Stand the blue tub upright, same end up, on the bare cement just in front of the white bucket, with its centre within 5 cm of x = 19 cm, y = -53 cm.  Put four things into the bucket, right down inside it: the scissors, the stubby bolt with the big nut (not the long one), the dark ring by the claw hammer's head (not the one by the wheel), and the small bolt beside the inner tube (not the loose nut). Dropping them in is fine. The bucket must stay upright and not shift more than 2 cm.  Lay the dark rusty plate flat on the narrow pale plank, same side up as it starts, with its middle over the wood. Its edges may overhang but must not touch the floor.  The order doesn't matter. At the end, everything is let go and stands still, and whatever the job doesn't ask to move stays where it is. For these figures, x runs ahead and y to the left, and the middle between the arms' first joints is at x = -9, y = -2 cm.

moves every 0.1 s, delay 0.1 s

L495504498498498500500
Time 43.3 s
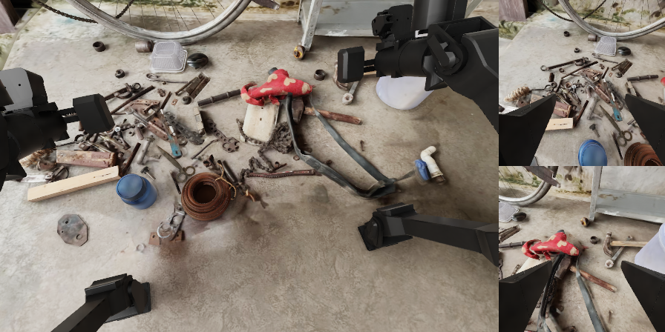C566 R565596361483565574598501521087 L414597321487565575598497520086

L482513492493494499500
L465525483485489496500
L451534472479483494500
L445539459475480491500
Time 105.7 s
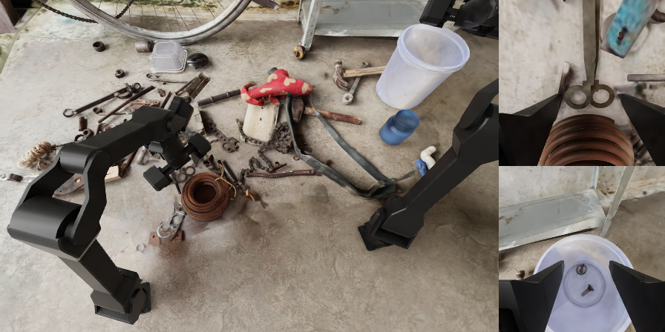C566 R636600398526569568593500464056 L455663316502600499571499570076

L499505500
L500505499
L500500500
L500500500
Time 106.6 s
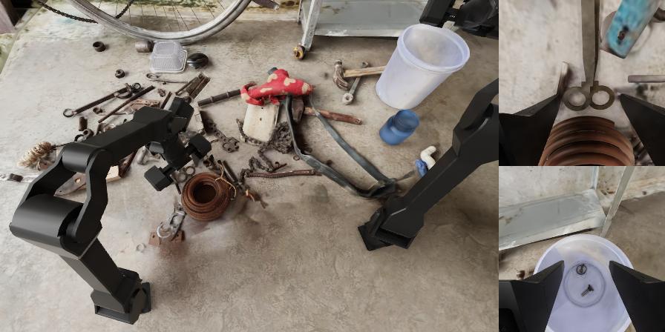C566 R636600398526569568593500464056 L455664316502600499571499570075

L500502500501500500460
L499502499500500500460
L500501499499500500460
L500501499499500500460
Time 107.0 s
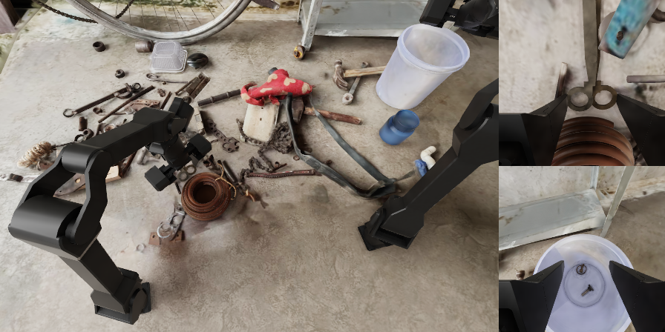C566 R636600398526569568593500464056 L455664317502600500571498570056

L500501500500500500460
hold
hold
hold
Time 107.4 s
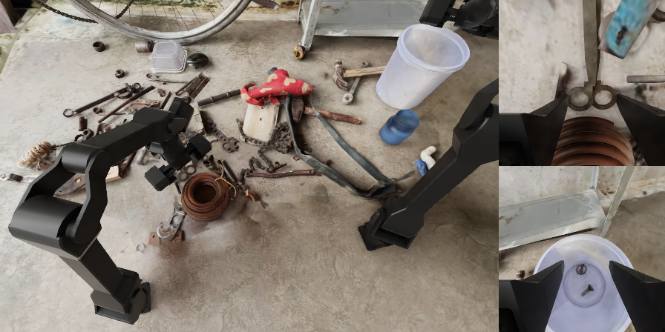C566 R636600398526569568593500464056 L455664317503600500571498570056

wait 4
L501493500503503500490
L502485500507506500490
L506478503512509500490
L510475505515510500490
L518477507517511500490
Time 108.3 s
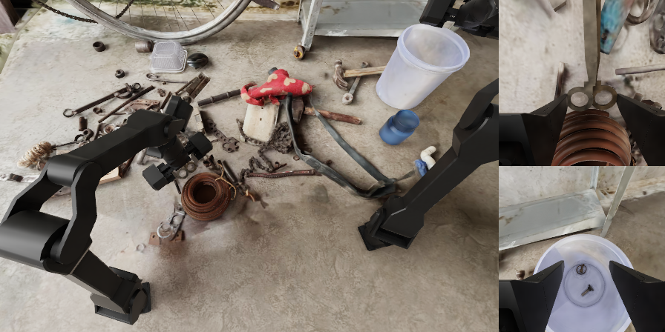C566 R636600398526569568593500464056 L457659317503599511577491563056

L523480508516512500490
L526482509516512499490
L526481509516512499490
L526481509516511500490
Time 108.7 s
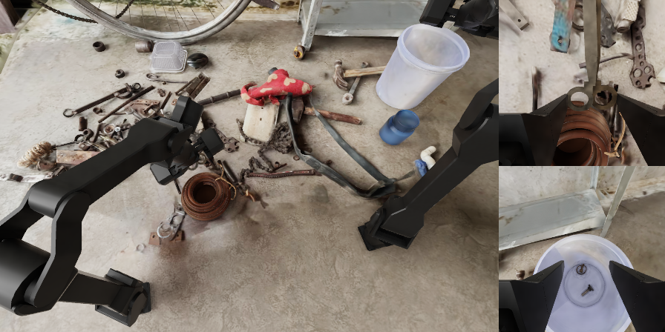C566 R636600398526569568593500464056 L466651321508595532586478546056

L527481509516511500490
L527482509516512500490
L527481509517512499490
L526480509517512499490
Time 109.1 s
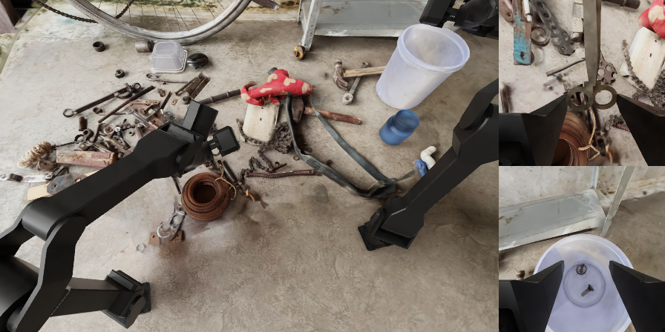C566 R636600398526569568593500464056 L476644325515585550592469525056

L526481509516511500490
L526481509516511500490
L527480508516512500490
L527480508516512499490
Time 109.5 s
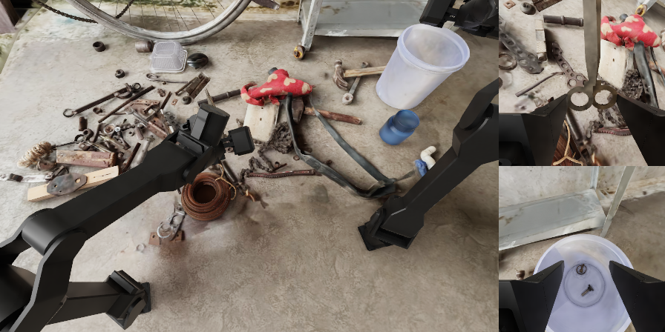C566 R636600398526569568593500464056 L487638329524573564594466503056

L527481508516512499490
L526481508516511500490
L527480508517511500490
L527482508516512500490
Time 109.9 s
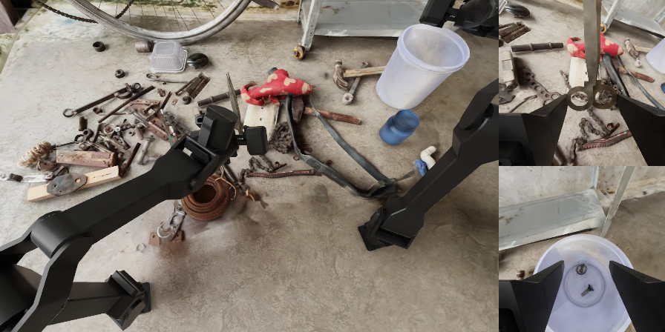C566 R636600398526569568593500464056 L498630332537557574592467480056

L527481508516512499490
L527480508516512499490
L527481508516511499490
L527480508516511500490
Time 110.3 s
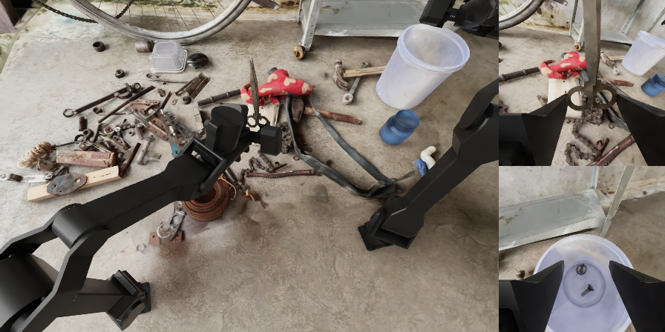C566 R636600398526569568593500464056 L508624336550540577587473458056

L527480508516512500490
L528480507517512499490
L528480507517512499490
L527480507516511499490
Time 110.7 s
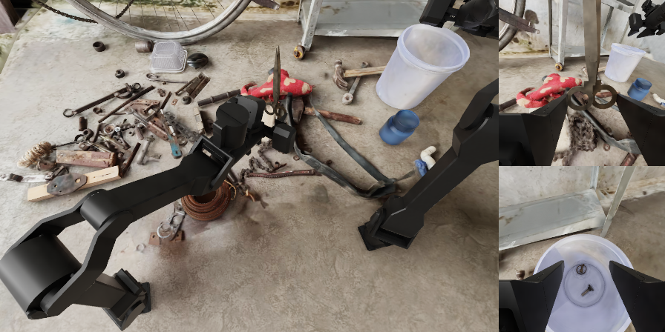C566 R636600398526569568593500464056 L519617340562523575578484440056

L527480507516512500490
L524482506515511500490
L521484505513509499490
L512490503507505499490
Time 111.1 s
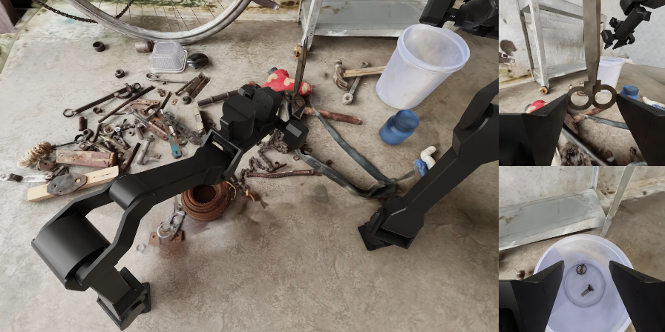C566 R636600398526569568593500464056 L530610343574508567567498426056

L504497501
hold
hold
L500498500
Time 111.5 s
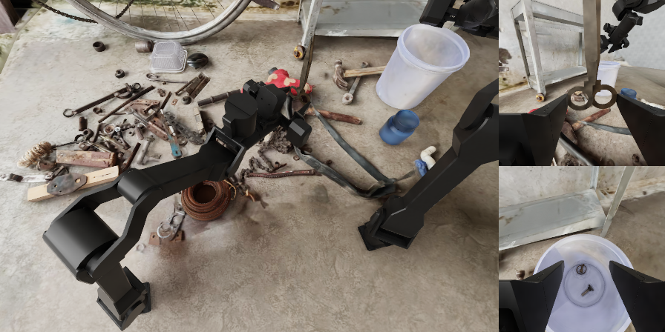C566 R636600398526569568593500464056 L532609344576505565565500424056

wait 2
R493498499500499500500
R473494498500494500500
R446489494501488500500
R422484486501482500500
R405483475501477500500
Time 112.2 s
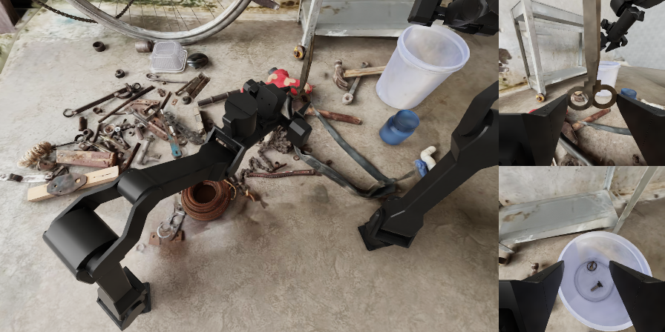C566 R621597397519568571597501474056 L532609344576505565565500424056

R395483463501473500500
R394486448501471500500
R399490435501470500500
R408495426501469500500
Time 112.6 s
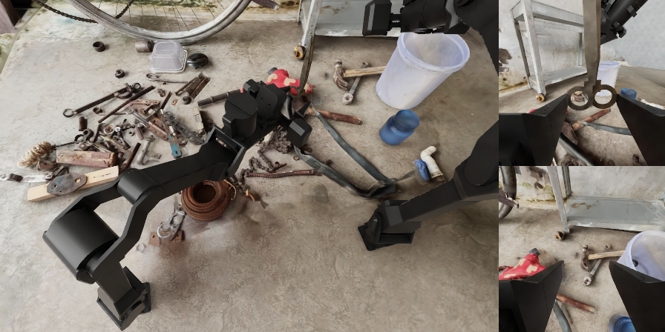C566 R579591381491567574599501511056 L532609344576505565565500424056

R423499422501470500500
R439505423500472500500
R454507429500475501500
R467508439501479501500
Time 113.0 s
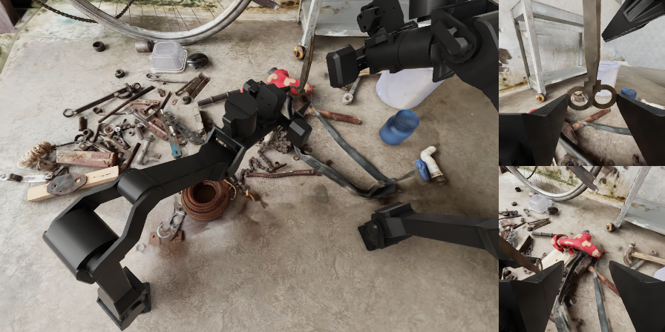C566 R549590352462566565587501550056 L532609344576505565565500424056

R479508453501484500500
R489505472501491500500
R496503489500497500500
R499500498
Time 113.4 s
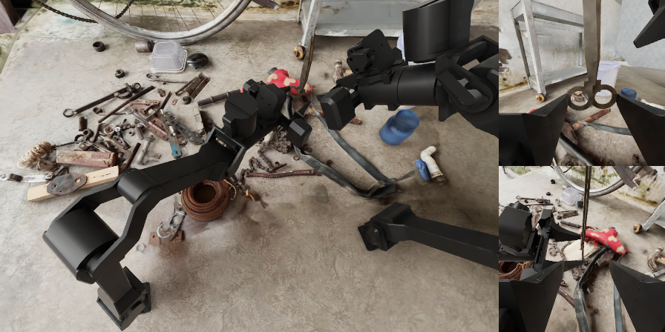C566 R541592336450565557575501566056 L532609344576505565565500424056

hold
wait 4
R494495507500500500483
R488488513500500500483
R483484519500500500495
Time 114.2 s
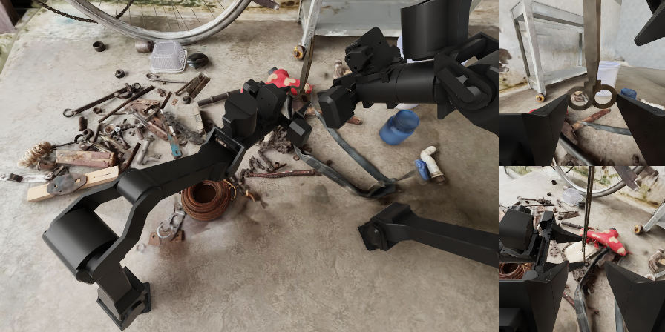C566 R539591337449565557575501566038 L532608344576504565565500424056

R481482520500500500508
R482483520
R483484519
R490491512500500500460
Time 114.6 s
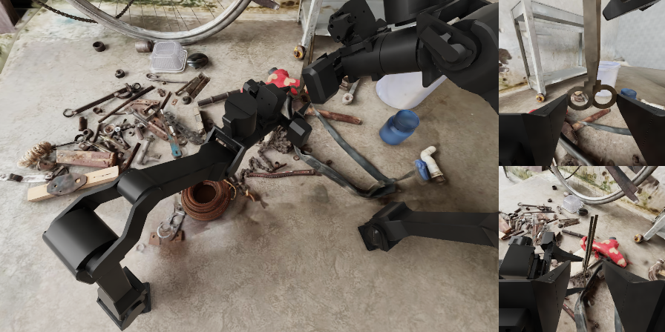C566 R532584345450565556575501566039 L532608344576504565565500424056

R497498504500500500460
R500500500500500500475
hold
hold
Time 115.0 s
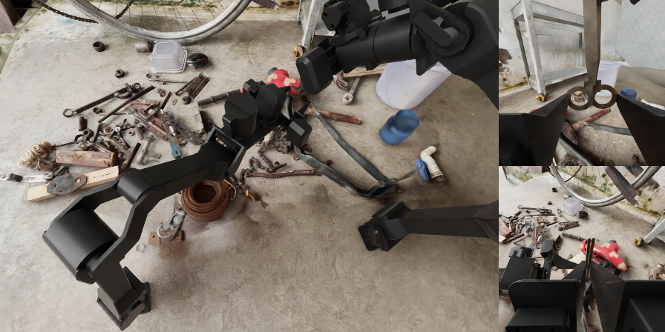C566 R530583347449565556575502566004 L531608344576504565565500424056

hold
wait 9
L500499500500500500531
L500499500500500500531
L499499499500500500528
